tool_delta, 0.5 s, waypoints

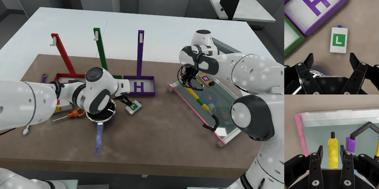R 334 742 627, 3 99 -10, 87 2 49, 38. L -65 734 467, 27 93 27, 75 -3 -66, 83. Camera 851, 4 82 57, 100 -5 0

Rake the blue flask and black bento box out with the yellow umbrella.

R499503502498500498501 L501512517500502505499
